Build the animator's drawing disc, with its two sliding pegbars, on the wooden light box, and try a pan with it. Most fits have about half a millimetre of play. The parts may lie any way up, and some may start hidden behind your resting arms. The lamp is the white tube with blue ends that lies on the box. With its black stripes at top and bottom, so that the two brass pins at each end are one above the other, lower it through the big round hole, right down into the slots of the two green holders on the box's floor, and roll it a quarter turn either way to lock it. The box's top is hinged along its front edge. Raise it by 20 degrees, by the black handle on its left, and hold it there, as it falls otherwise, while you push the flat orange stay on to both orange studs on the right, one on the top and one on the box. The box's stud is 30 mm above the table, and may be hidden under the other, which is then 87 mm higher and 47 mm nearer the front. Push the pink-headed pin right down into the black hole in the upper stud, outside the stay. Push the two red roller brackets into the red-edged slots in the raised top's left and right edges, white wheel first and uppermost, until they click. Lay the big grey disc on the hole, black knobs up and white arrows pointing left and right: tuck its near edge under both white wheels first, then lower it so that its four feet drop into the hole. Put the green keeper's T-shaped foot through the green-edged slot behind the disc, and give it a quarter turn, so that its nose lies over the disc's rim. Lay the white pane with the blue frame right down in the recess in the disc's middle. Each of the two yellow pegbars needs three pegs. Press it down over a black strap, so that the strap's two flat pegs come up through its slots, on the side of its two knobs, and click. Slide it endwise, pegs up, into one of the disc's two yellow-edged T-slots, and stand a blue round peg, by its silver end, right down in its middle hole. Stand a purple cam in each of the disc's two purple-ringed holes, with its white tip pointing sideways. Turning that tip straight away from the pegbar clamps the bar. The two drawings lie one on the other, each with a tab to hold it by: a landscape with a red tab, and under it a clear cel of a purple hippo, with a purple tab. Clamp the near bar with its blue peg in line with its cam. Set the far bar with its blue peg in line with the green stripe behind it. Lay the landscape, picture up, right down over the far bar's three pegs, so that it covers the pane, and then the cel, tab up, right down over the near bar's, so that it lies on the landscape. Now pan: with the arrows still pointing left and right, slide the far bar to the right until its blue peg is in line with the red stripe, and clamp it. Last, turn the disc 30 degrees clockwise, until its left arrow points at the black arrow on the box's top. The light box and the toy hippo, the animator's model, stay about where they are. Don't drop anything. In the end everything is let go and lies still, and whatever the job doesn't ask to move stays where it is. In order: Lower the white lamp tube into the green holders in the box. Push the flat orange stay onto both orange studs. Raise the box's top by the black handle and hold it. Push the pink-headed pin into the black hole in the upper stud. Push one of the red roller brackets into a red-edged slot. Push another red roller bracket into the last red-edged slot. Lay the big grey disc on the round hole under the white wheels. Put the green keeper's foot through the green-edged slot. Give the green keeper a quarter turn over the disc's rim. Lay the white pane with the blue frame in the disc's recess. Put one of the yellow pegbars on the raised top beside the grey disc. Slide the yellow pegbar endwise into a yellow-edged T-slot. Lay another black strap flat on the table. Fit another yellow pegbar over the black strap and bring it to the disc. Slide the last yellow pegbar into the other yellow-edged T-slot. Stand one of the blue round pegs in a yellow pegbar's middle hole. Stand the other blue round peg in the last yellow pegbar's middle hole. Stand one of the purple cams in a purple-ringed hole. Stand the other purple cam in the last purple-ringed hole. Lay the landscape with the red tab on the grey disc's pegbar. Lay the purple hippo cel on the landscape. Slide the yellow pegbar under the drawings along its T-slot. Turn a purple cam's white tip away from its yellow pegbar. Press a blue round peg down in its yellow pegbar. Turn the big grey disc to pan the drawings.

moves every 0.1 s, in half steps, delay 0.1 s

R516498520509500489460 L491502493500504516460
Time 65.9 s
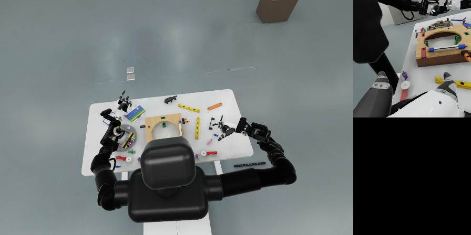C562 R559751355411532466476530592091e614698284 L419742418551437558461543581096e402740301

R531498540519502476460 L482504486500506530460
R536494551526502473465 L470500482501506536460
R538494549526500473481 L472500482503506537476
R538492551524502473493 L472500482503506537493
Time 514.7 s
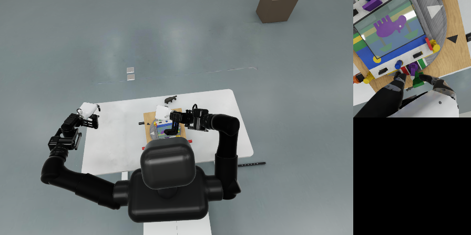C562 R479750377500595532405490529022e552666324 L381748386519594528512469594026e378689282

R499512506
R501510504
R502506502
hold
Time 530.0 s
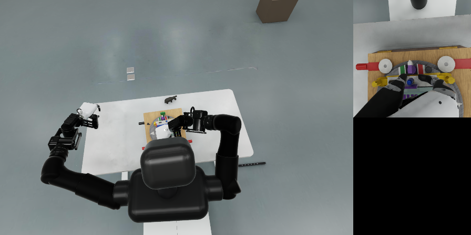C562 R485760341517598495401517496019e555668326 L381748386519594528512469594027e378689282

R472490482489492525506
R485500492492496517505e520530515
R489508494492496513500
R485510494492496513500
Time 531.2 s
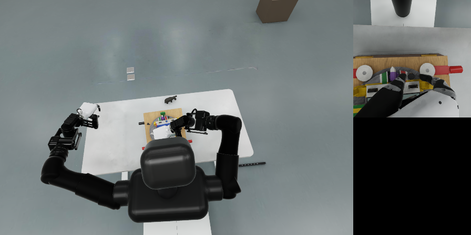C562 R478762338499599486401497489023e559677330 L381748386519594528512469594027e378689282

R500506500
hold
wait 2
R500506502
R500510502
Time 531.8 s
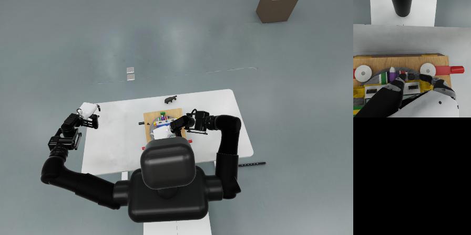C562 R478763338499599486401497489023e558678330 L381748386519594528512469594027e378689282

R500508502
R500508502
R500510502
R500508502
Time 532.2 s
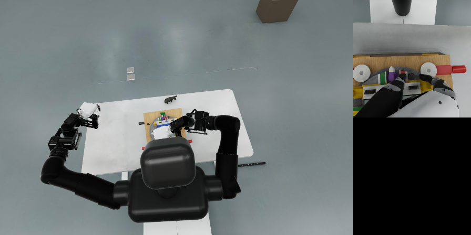C562 R478765339499599486401497489023e558679331 L381748386519594528512469594027e378689282

R500508502
R500510502
R500508502
R500504500
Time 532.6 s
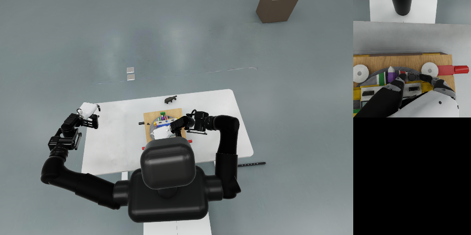C562 R478766339499599486401497489023e557680331 L381748386519594528512469594027e378689282

hold
hold
hold
R500500498500498502474
R500500498500498502474
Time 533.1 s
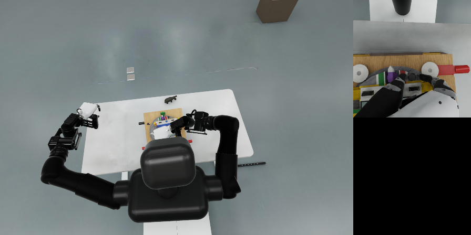C562 R478767339499599486401497489017e557681331 L381748386519594528512469594027e378689282

R500500500500500500493
R500500500500500500492
R500500500500500500492
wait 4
R496500501500506502492
R492498503499512504492
R489498505501514506492
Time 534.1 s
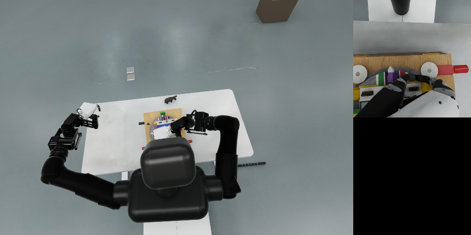C562 R477767339497599486400496491011e558681331 L381748386519594528512469594027e378689282

R500500500500500500492
R500500500500500500492
hold
hold
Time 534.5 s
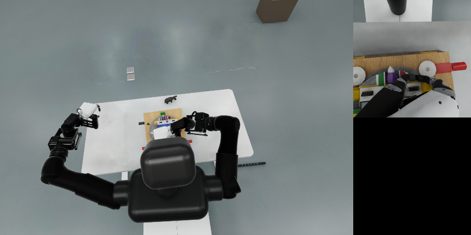C562 R477767340495599487400495495011e558681331 L381748386519594528512469594027e378689282

hold
hold
R496498503500506502492
R491498505499512504492
R489496505499514506492
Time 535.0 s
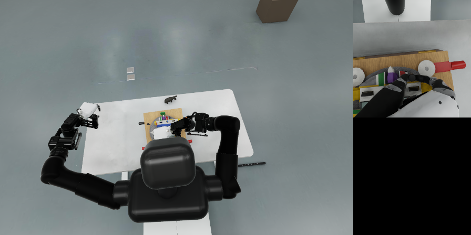C562 R476767340494599487400494497011e558681331 L381748386519594528512469594027e378689282

R493498505499510504492
R493498505499510504492
R489496507499514506492
R489496507499516506492
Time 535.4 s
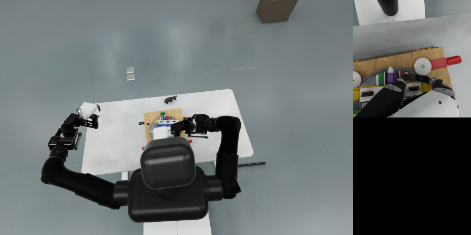C562 R474766340490599487401491506011e559681331 L381748386519594528512469594027e378689282

R491496505499512504492
R493496505499512504492
R491496507499514506492
R489496507499514506492
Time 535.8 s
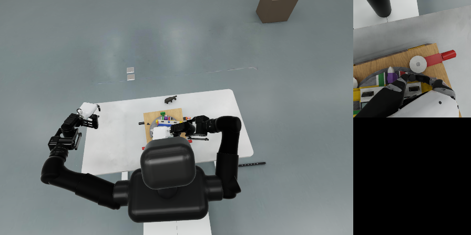C562 R472766341486598487402488515011e560681331 L381748386519594528512469594027e378689282

R491496507499512504492
R493496507499512506492
R491496507501514506492
R489496507499514506492
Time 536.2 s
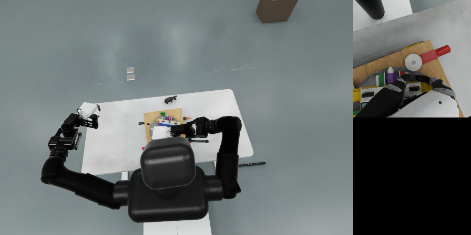C562 R470765342482598488404485524011e560682332 L381748386519594528512469594027e378689282

R491496505499510504492
R491496507499510504492
R491496507499514506492e506514503
R489496509499514506492e508516503
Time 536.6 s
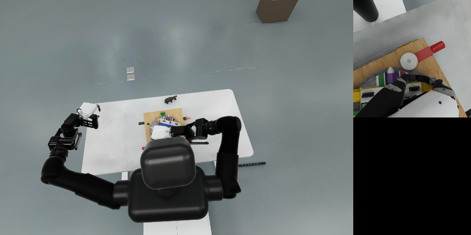C562 R469765344478597490407482532011e560683332 L381748386519594528512469594027e378689282

R493498505499510504492
R495498505499510504492
R493496507499512506492
R491496509499514506492
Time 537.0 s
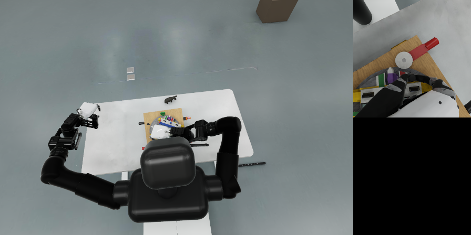C562 R467764345474596491410480539011e561685332 L381748386519594528512469594027e378689282

R491496507499510504492
R496498501
hold
hold
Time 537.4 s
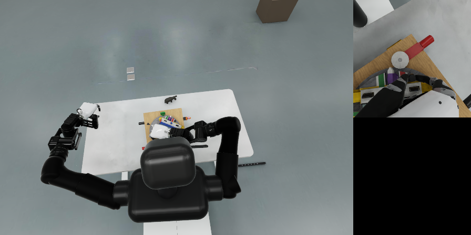C562 R466764346472596492413478544011e561686333 L381748386519594528512469594027e378689282

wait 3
R498498502500500502524
R498498502500500502524
R500500502500500500514
R500502500500500500505
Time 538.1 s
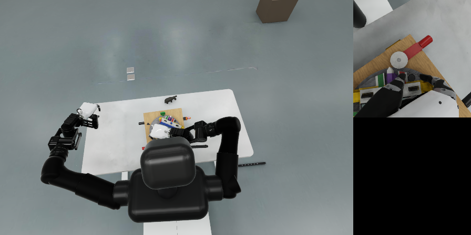C562 R466764346471595492413477544025e561686333 L381748386519594528512469594027e378689282

hold
R500500500
R503480492
R504462486
R530460500502506500511
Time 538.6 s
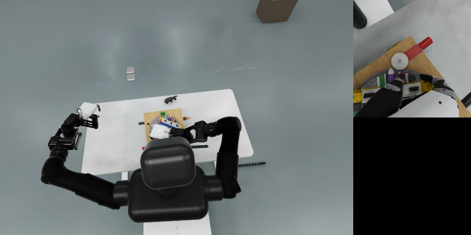C562 R466761345471595492413477544026e562685332 L381748386519594528512469594027e378689282

R556468515502512500511
R548478518502510500507
R548486522502510500500
R561494526502512500500
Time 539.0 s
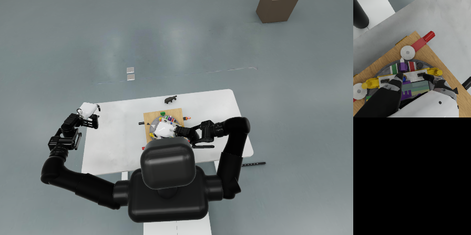C562 R474756346471595494416477549034e570680329 L381748386519594528512469594027e378689282

R569492531502514500500e566504476
R546492522500510502500e547508482
R550498523498512502500
R561496526500514500500
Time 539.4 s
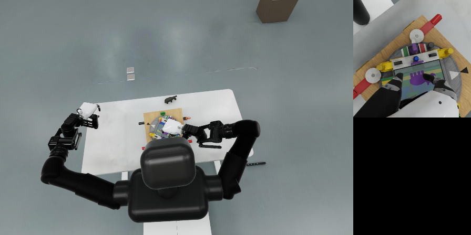C562 R485755351470595497420477555034e579680325 L381748386519594528512469594027e378689282

R569494531502516500500
R546494522502510502500
R546492522502510502500
R559494526502512500500
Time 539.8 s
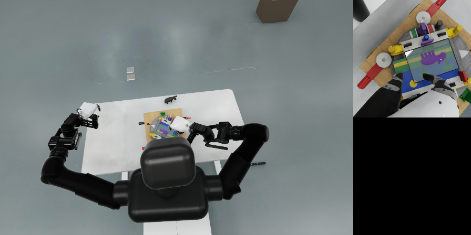C562 R496755356470595500425476561034e587679320 L381748386519594528512469594027e378689282

R571494531502514500500e552510460
R548494522500510502500e538512471
R553500523498514502500
R561498526500514500500
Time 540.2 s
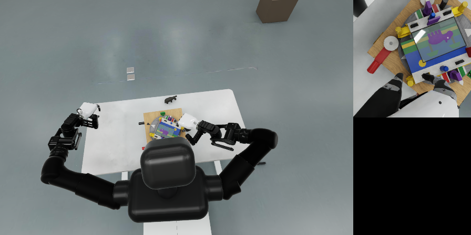C562 R507754361469595503429475566034e595680314 L381748386519594528512469594027e378689282

R573494532502516500500
R550494523502510500500
R550496523502510500500
R559496526502512500500
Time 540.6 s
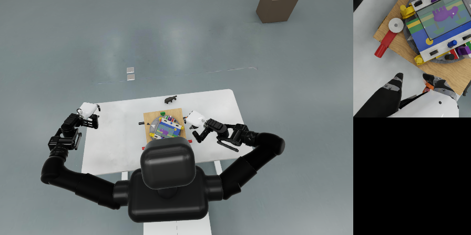C562 R518753366470595506435475571034e600680308 L381748386519594528512469594027e378689282

R573494532502516500500
R550494523500512502500
R550496523500512502500
R559498524500512500500
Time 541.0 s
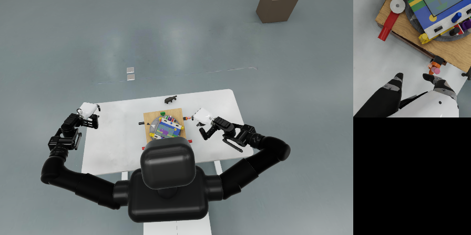C562 R529752371470595509441474576034e603681303 L381748386519594528512469594027e378689282

R571496529502514500500e522514471
R550496521502510500500e517514478
R556508517498512500500
R562502522498514500500
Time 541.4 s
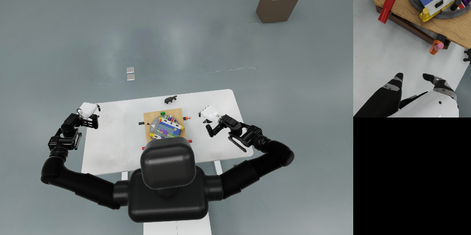C562 R539751376470595512446473580034e606682299 L381748386519594528512469594027e378689282

R571496529500516500500
R548498518502510500500
R550498521502510500500
R559496524500512502500
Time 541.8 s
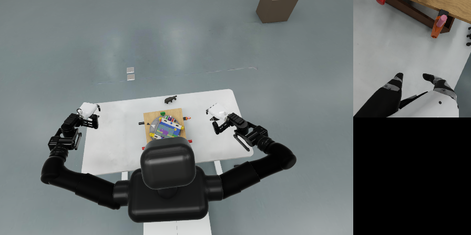C562 R551750380471595515453472584034e608683296 L381748386519594528512469594027e378689282

R573496530500516502500
R550498519500510500500
R548498518502510500500
R557498524502512500500
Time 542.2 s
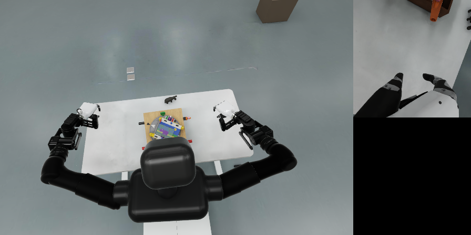C562 R562749385472594518460472587034e608683295 L381748386519594528512469594027e378689282

R571498529500516500500
R548498518500510500500
R546500518500510500500
R557500524500512500500
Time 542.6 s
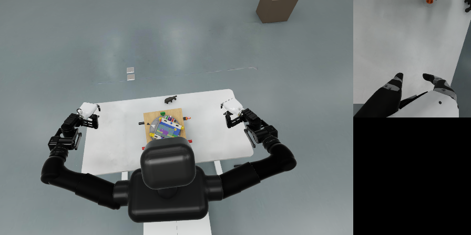C562 R573749390473594521467471590034e609684295 L381748386519594528512469594027e378689282

R561498526500512500500e504514502
R544500518500508500500e504514502
R544516506496508499500
R535508509498508500500
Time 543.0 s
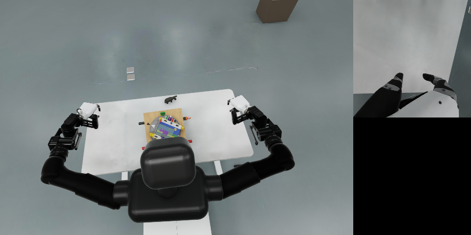C562 R583748395474594523474470592035e609686295 L381748386519594528512469594027e378689282

R529500512500506500500
R521500511500504500500
R517500508500504500500
R513502506
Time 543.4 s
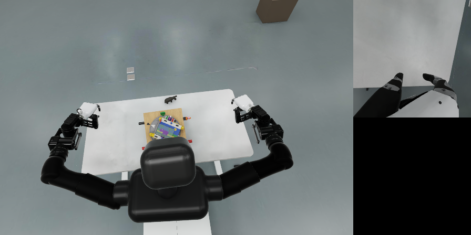C562 R589748397476594524478470593035e609686296 L381748386519594528512469594027e378689282

R512502504500502502500
R509500505
R509500505500502500500
R509500505
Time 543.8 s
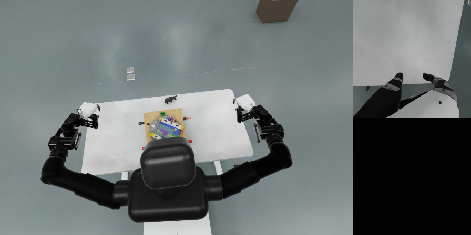C562 R592748398475594525479470593035e608687297 L381748386519594528512469594027e378689282

R508500503500504500500
R504502502
hold
hold
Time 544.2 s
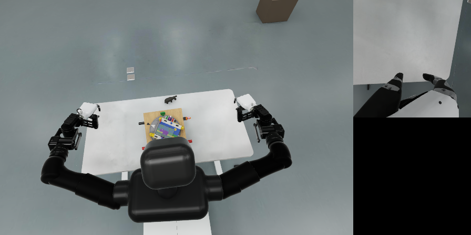C562 R593748399476594525480470593035e608687297 L381748386519594528512469594027e378689282

hold
hold
hold
hold
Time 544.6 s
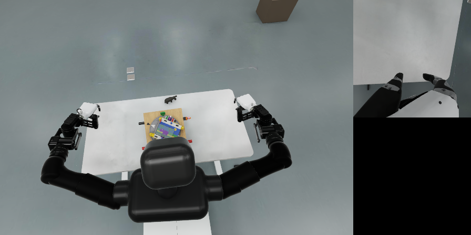C562 R593748399476594525481470593035e608687298 L381748386519594528512469594027e378689282

hold
hold
hold
hold
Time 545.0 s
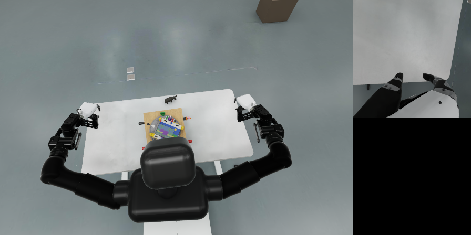C562 R593748399476594525481470593035e608687298 L381748386519594528512469594027e378689282

hold
hold
hold
hold
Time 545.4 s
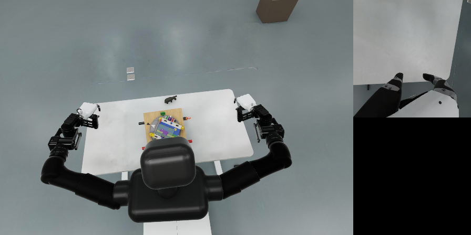C562 R593748399476594525481470593035e608687298 L381748386519594528512469594027e378689282

done
